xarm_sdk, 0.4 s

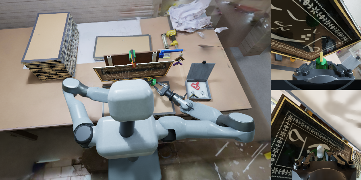R 409 -232 170, 80 56 -22, -60 68 -43, 31. L 427 -199 194, 67 -68 -29, -32 -62 72, 28. Camera -193 -37 1215, 47 -3 -88, -9 -100 -1
right.set_servo_cartesian([408.7, -232.2, 169.7, -117.1, 61.3, -78.9])
right.set_gripper_position(296)
left.set_servo_cartesian([427.1, -198.9, 194.4, 112.2, -39.4, 29.9])
left.set_gripper_position(266)

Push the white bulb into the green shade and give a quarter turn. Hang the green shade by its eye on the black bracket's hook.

right.set_servo_cartesian([390.8, -254.2, 169.4, -119.4, 61.8, -82.2])
right.set_gripper_position(307)
left.set_servo_cartesian([424.7, -200.4, 195.6, 111.6, -39.3, 29.8])
left.set_gripper_position(0)
